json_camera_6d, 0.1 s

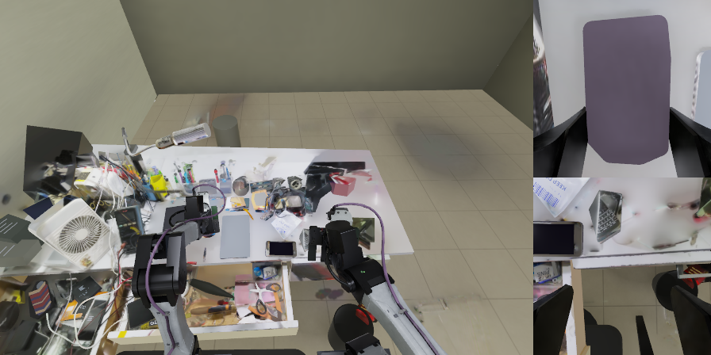R 187 215 774, 0 -15 99, 100 3 1, 86. L -242 200 1009, -5 3 100, 99 -10 5, 66. Camera 886, -1 -69 -73
{"right": {"position": [0.187, 0.215, 0.774], "rotation": [0.030, -0.988, -0.151, 1.000, 0.029, 0.006], "gripper": 0.086}, "left": {"position": [-0.242, 0.200, 1.009], "rotation": [-0.096, -0.995, 0.025, 0.994, -0.095, 0.051], "gripper": 0.066}}

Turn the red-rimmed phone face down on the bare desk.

{"right": {"position": [0.187, 0.217, 0.775], "rotation": [-0.006, -0.993, -0.119, 1.000, -0.006, -0.004], "gripper": 0.087}, "left": {"position": [-0.244, 0.210, 1.010], "rotation": [-0.100, -0.994, 0.053, 0.993, -0.097, 0.062], "gripper": 0.077}}
